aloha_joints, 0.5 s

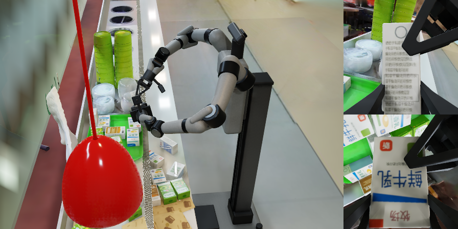R joints -49 61 -49 -130 -52 -14 -47, 472 -33 348, 58 41 -71, 0 87 50, 60. L joints -47 49 -65 -92 70 -17 -49, 472 9 313, 15 -99 0, -97 -14 21, 35. Camera 464 1584 1324, -8 -82 -56, -99 10 0
[-0.817, 0.860, -1.141, -1.611, 1.218, -0.292, -0.856, 0.38, -0.863, 1.060, -0.855, -2.274, -0.913, -0.244, -0.814, 0.67]

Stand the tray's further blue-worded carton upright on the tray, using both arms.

[-0.526, 0.712, -1.006, -1.518, 1.136, -0.666, -0.884, 0.00, -1.000, 1.001, -0.983, -2.320, -1.199, -0.315, -0.925, 0.21]
